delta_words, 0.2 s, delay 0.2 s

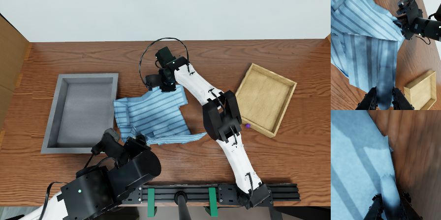R -36 779 413, -30 94 18, -15 -23 96, 12. L -91 546 108, 12 70 71, 49 -66 57, 12. Camera 799, -3 94 35, 100 3 0

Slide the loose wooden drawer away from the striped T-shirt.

R right 9 near 3 tipnear 1 cw 1 tipright 1 close 12 L left 1 down 1 near 1 tipaway 1 tipright 1 close 12
